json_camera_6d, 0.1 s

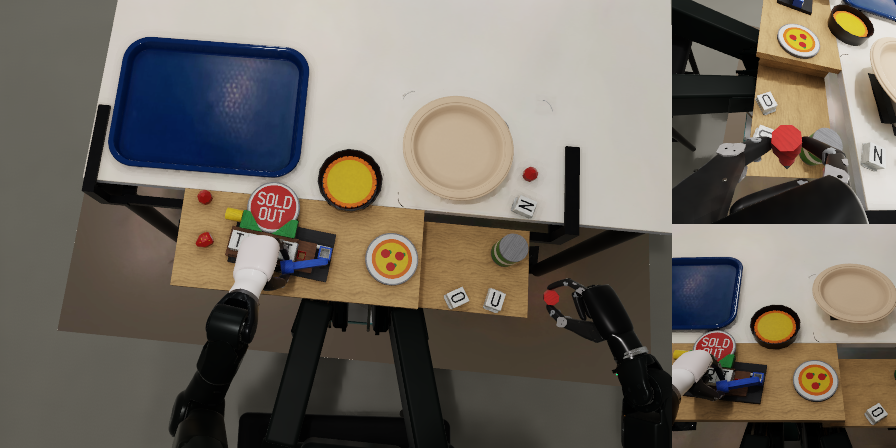R 398 138 1110, -69 -9 72, 7 -100 -5, 26, tips 0 102 181, 1 142 180, -8 100 123, -30 101 120, -51 110 120. L -97 86 1183, 49 20 85, -3 -97 24, 24, tips 12 108 184, 12 149 184, 14 106 127, 37 110 123, 59 116 121. Camera 1233, 0 -22 -98
{"right": {"position": [0.398, 0.138, 1.110], "rotation": [-0.724, -0.021, -0.690, 0.075, -0.996, -0.049], "gripper": 0.026, "thumb": [0.000, 0.102, 0.181], "index": [0.001, 0.142, 0.180], "middle": [-0.008, 0.100, 0.123], "ring": [-0.030, 0.101, 0.120], "little": [-0.051, 0.110, 0.120]}, "left": {"position": [-0.097, 0.086, 1.183], "rotation": [-0.873, 0.147, 0.465, -0.034, -0.970, 0.242], "gripper": 0.024, "thumb": [0.012, 0.108, 0.184], "index": [0.012, 0.149, 0.184], "middle": [0.014, 0.106, 0.127], "ring": [0.037, 0.110, 0.123], "little": [0.059, 0.116, 0.121]}}

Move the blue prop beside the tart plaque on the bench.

{"right": {"position": [0.398, 0.138, 1.109], "rotation": [-0.723, -0.021, -0.691, 0.074, -0.996, -0.047], "gripper": 0.009, "thumb": [0.000, 0.102, 0.181], "index": [0.001, 0.142, 0.180], "middle": [-0.008, 0.100, 0.123], "ring": [-0.030, 0.101, 0.120], "little": [-0.051, 0.110, 0.120]}, "left": {"position": [-0.056, 0.066, 1.180], "rotation": [-0.863, 0.165, 0.477, -0.050, -0.968, 0.244], "gripper": 0.008, "thumb": [0.012, 0.108, 0.184], "index": [0.012, 0.149, 0.184], "middle": [0.014, 0.106, 0.127], "ring": [0.037, 0.110, 0.123], "little": [0.059, 0.116, 0.121]}}
